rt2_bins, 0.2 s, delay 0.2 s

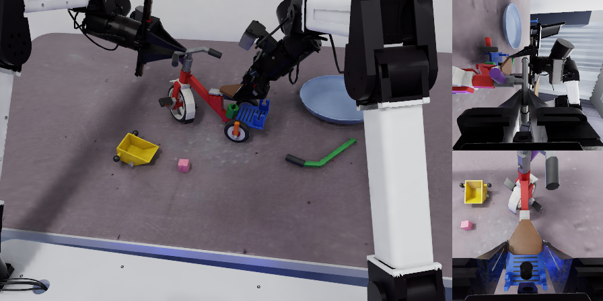R 445 -32 101, 6 68 -73, 99 -13 -3, 50. L 443 94 184, -5 -96 -27, 0 -27 96, 10. Camera -250 -122 550, 74 13 -66, 17 -99 -1

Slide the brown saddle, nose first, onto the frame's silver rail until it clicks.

0 128 128 128 128 128 128 150 128 128 128 128 128 128 255
